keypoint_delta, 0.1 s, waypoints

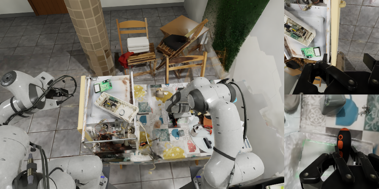R 256 1286 609, -5 97 -24, -99 -8 -14, 34. L -481 794 524, 8 93 36, -98 14 -14, 89. Camera 1319, -1 83 56, 100 1 0

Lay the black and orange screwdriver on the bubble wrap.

R500507503464498499529503509 L500500500496501499505500501
